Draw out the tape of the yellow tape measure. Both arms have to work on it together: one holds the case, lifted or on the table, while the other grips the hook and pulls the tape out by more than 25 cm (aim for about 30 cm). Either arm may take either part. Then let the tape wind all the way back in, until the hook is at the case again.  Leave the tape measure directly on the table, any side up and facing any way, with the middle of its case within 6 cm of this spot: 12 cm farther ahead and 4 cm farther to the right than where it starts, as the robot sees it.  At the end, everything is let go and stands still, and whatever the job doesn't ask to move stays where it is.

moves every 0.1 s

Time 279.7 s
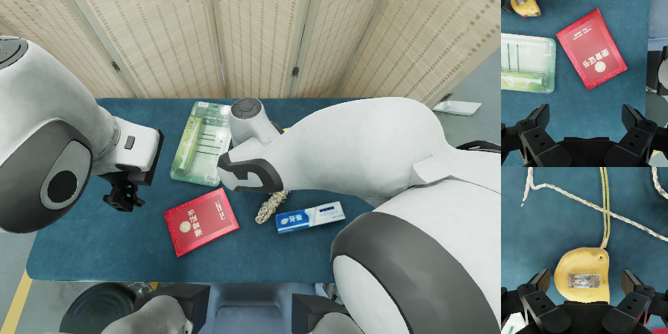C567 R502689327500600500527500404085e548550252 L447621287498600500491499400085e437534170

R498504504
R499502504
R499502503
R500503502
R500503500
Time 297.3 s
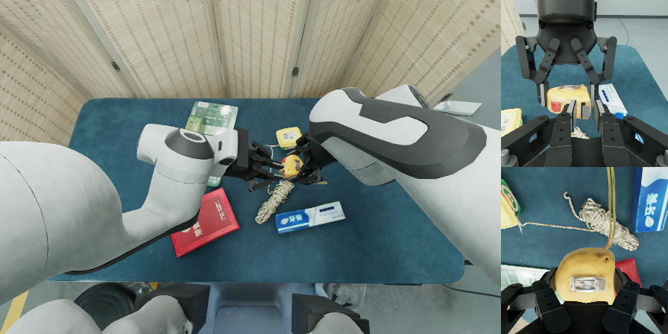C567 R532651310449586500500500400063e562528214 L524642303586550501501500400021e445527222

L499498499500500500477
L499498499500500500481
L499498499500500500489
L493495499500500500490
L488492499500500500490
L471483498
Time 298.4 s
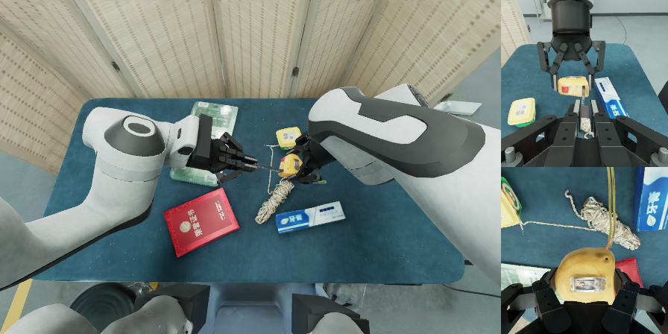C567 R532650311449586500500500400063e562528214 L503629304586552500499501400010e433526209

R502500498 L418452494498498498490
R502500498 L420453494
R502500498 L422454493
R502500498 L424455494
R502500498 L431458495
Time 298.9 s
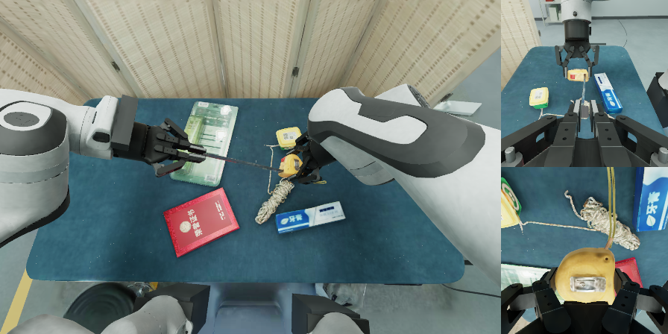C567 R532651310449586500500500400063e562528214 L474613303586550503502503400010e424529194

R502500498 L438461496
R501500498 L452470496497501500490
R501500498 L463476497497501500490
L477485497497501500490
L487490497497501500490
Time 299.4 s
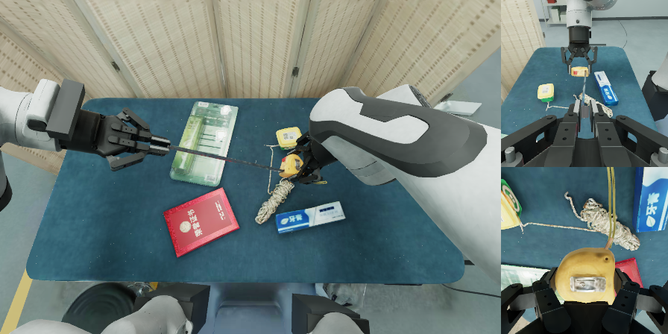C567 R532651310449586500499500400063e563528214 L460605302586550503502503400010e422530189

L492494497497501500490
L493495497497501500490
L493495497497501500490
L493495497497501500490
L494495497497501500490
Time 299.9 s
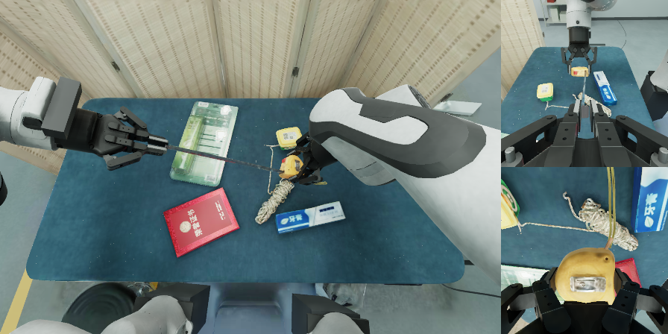C567 R532651310449586499500499400063e563528214 L459604302586550503502502400010e422530189

L496497497
R500498501 L498499498
R500498502
R500498502 L501503499
R500499502 L501503499
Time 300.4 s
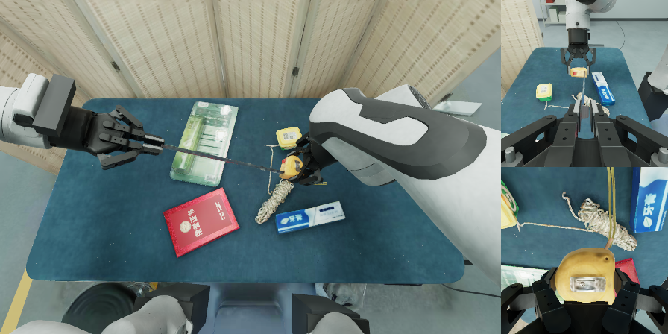C567 R532651309449586499500499400063e562528213 L458603302586550502501501400010e422530189

R500499502 L501503499
R500499503 L501503500
R500499503 L501502500
R500499503
R500499503
R500499503
R500499503
R500499503 L510507501
R500500502 L520512501
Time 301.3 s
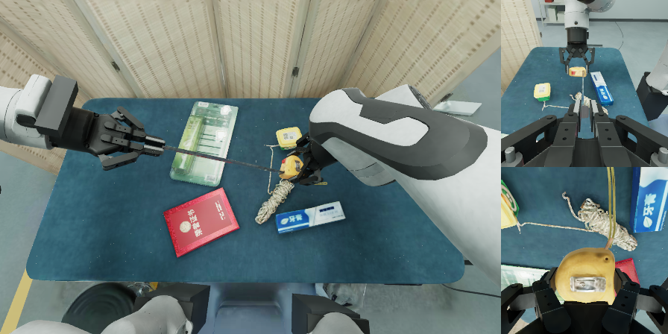C567 R532651309449586499500499400063e562528213 L458603301586550500501500400010e423529190

R500500502 L542525502
R500500502 L561536503
R500500502 L575544502
L580549501
L580550500
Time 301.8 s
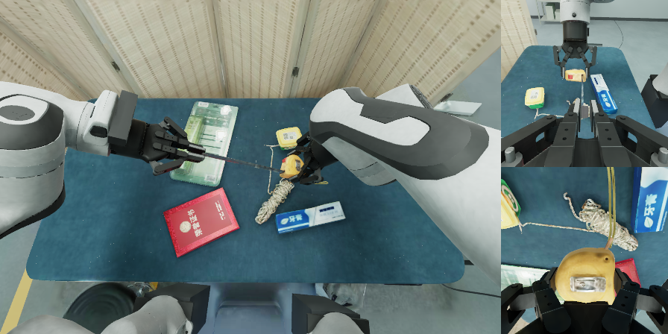C567 R533650310450586500500500400063e562528213 L477613302586551499500498400011e424528195

L579549500
L578549500
L577548501
L571544501
L565541501
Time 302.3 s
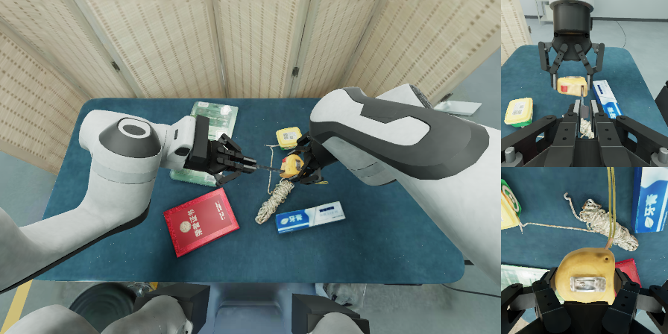C567 R533650310450586500500500400063e562528213 L508631302587550500501498400011e434526211

L553533502
L544528502
L534522502
L527517501
L517512501
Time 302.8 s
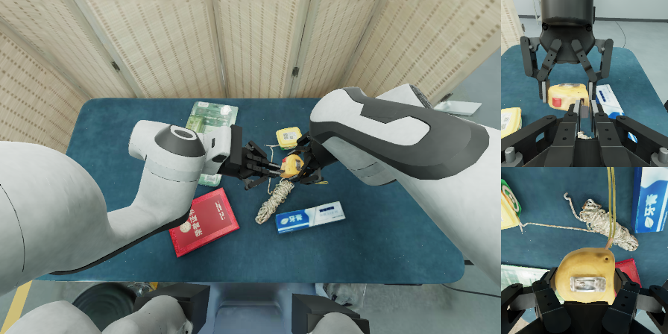C567 R533650310450586500500500400063e562528213 L522640303587549499500498400011e444527221

L509507501503499501490
L504504501503499501490
L501503501503499501490
L501503501503498501490
L501502501503498501490
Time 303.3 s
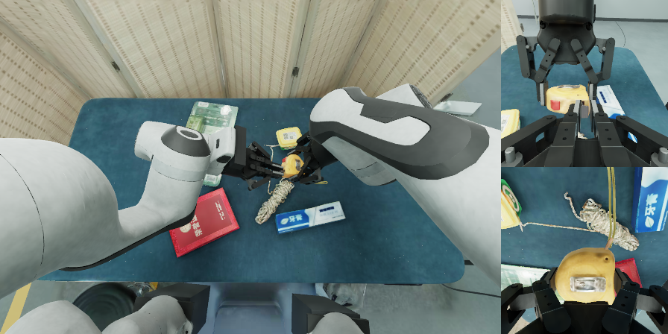C567 R533650310450586500500500400063e562528213 L524641303587549499500498400011e445528222

L501502501503499501490
R499501499 L500502500
R499501499 L499501499
R499501498 L498501499
R499501499 L498501500
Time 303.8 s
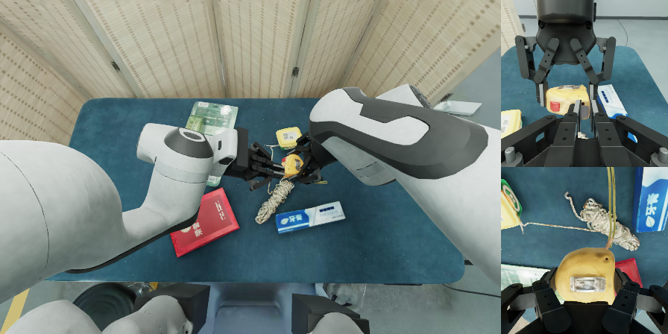C567 R532650310449586500500500400063e562528213 L524641303587550500500500400011e446528222

L498500500
L498499500
L497498500500499500519
L497498500500499500519
L488493500500499500518
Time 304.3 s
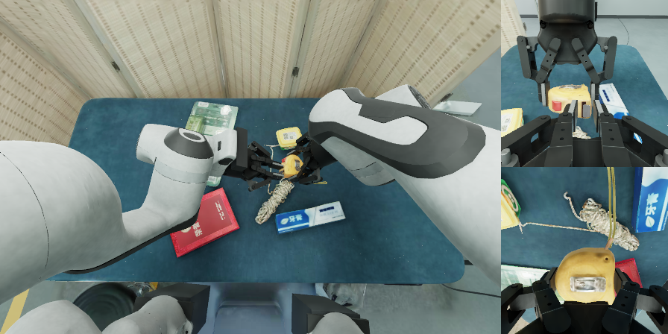C567 R532651310449586500500500400063e562528214 L524642304586550501501500400024e445527222

L480487499500500500510
L461476497
L444467496
R495500510502497498490 L431458493
R490501520503495496490 L426452489497501498500
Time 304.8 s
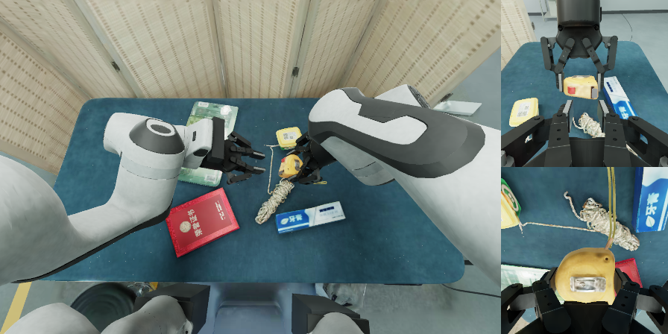C567 R532651311450586500500500400063e562528215 L508634307585552504502503400030e437526214

R481505539506488492490 L425450486496502497500
R473509554508482488490 L426450484496502497500
R467512565510477484490 L428453483496502498500
R464515571510474482490 L430456483496502498500
R464516573510471482490 L438461484496502499500
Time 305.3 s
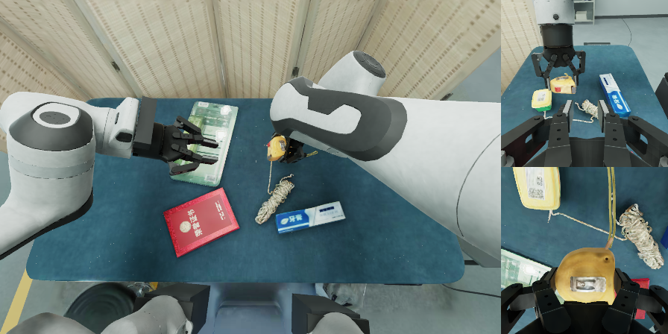C567 R524652325464593500524509403063e562531226 L483619306586551505503504400030e427527199

R466516573509470481490 L445465487496503499500
R468521573507470482490 L458473489495503500500
R470525572506469481490 L468481491495503501500
R475540565503470482490 L481490491494503501500
R479552560501471482490 L490496491494504501500
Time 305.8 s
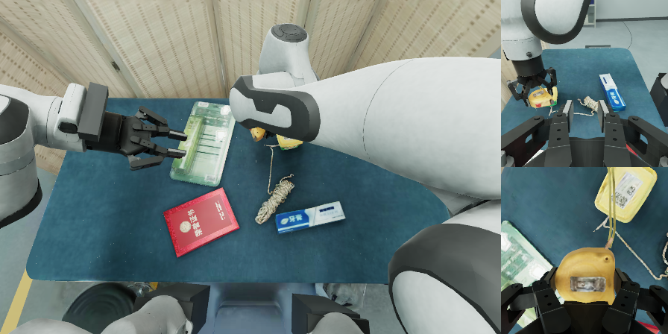C567 R509660349488599501565509424063e556545248 L468608305587549506504505400030e424529192

R487565546500477486490 L494499490494504501500
R493572536499481489490 L495500490495504501500
R499567524499487493490 L495501491495503501500
R503557518500492496490 L495501491495503501500
R504541515501495498490 L495500493495502501500
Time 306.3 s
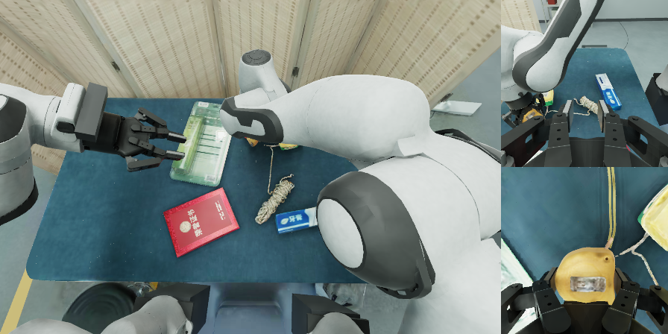C567 R506684357498600498577500437063e550563263 L467608303587550503502502400030e424529192

R504528513502497498490 L496500496497502501500
R503518512502497499490 L498500499
R502513511502497499490
R502507510502497499490 L500502501
R502503509502498498490 L500502501
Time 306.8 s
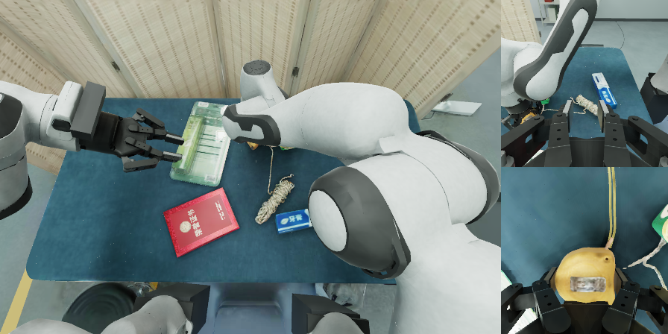C567 R506692358498600498578500437063e549568266 L466608303587550501501500400030e424529192

R502501508503498498490
R503501508502498498490
R503501507502498498490
R503501507502498499490
R503501506
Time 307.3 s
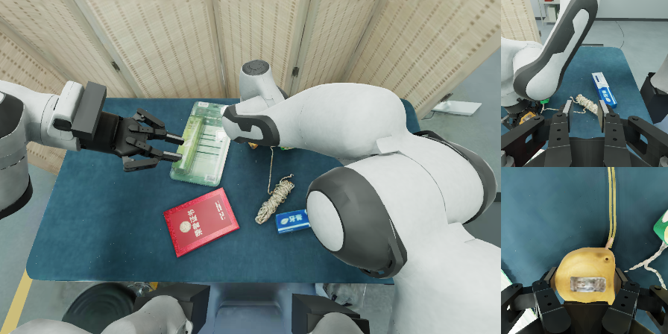C567 R506692359499600499578500438063e549568266 L466608303586550501501500400030e424529193

R502500504
R501500503
hold
hold
hold
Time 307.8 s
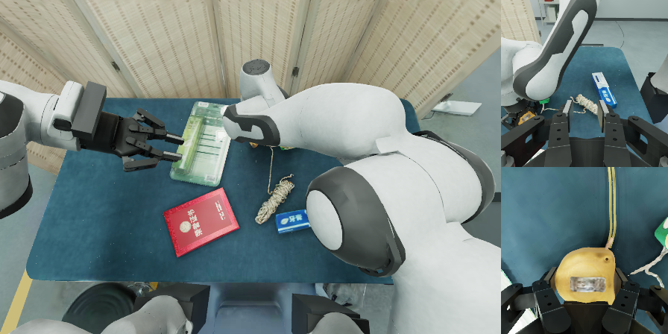C567 R507692360499600500579500439063e549569267 L466608303586550501501500400030e424529193

R500500499500500500522
R500499499500500500522
R500498499500500500522
R500498499500500500515
R500480498500500500505
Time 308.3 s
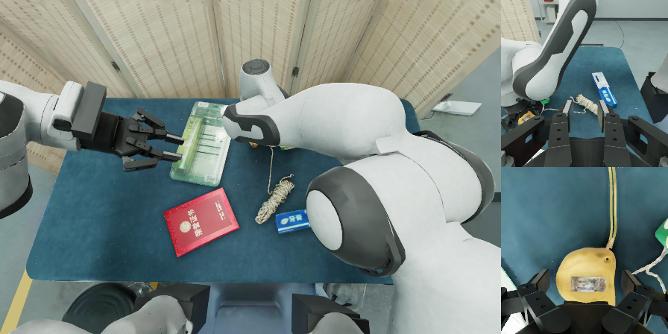C567 R506691361499600500579501439085e549568266 L466608303586550501501500400030e424529193

R501462498
R501441497
R502426493
R502430489497500499500
R502442486496500500500
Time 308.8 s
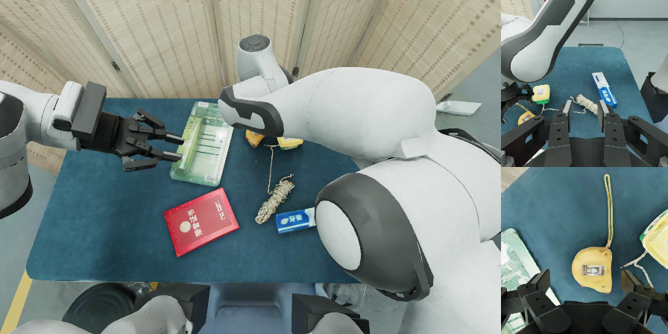C567 R506673364501600504579502439085e549561262 L466608303586550501501500400030e424529193

R502465484495501501500
R501484484495501502500
R501496484495501502500
R501501484495501502500
R501500485495501502500
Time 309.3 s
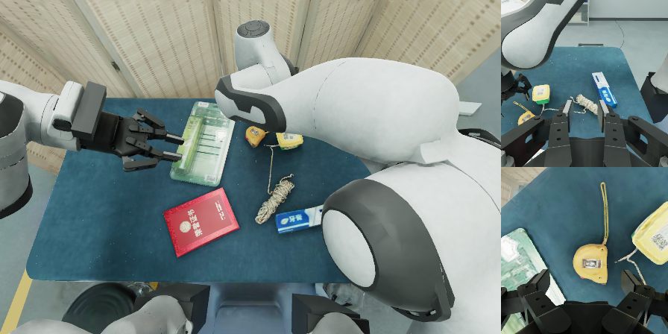C567 R507667363501600504579501439085e550558260 L466608303586550501501500400030e424529193

R501500486495501502500
R501498488496501502500
R501497491
R501496494
R501496496
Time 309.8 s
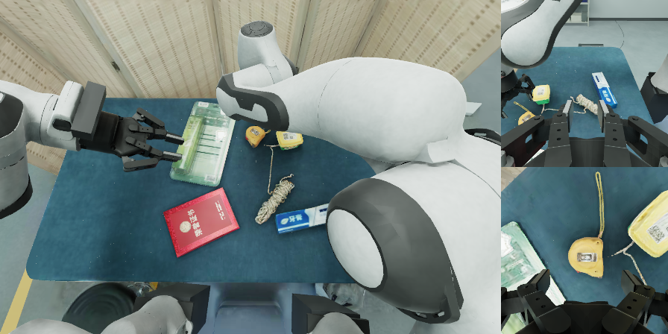C567 R507667360499600500579500438085e551557259 L466608303586550501501500400030e424529193

R500497498
hold
hold
hold
hold
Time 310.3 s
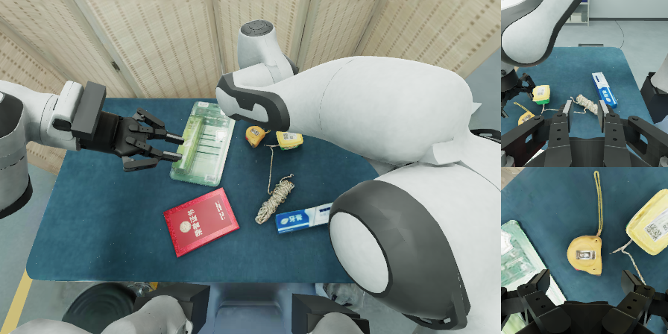C567 R507666360499600500579500439085e551556259 L466608303586550501501500400030e424529193

hold
hold
hold
hold
hold
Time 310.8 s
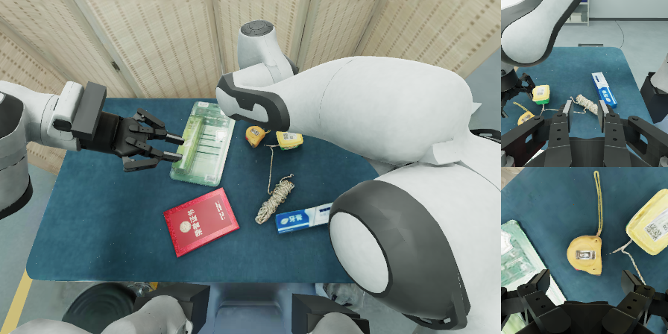C567 R507666360499600500579500439085e551556259 L466608303586550501500500400030e424529193

hold
hold
hold
hold
hold
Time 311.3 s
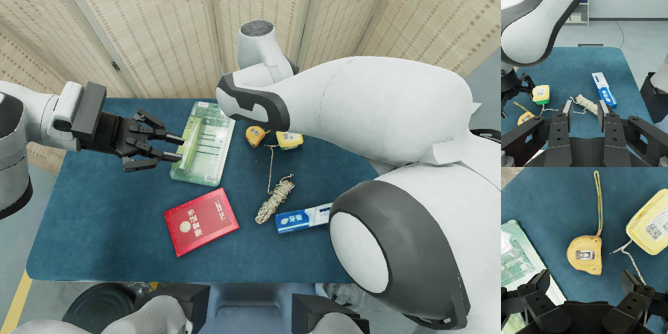C567 R507666360499600500579500439085e551556259 L466608303586550501500500400030e424529193

done
